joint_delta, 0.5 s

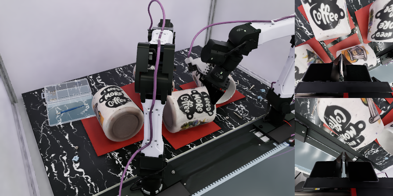R joints 71 85 76 -62 9 38, 99 -24 174, 27 24 -93, 56 -83 -5, 0. L joints -39 96 86 -48 1 -11, 306 48 180, 40 -36 -84, -50 -86 13, 0. Camera -424 576 752, 69 -41 -60, -52 -85 0

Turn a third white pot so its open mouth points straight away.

R591491380635560506500 L471547474555476473500
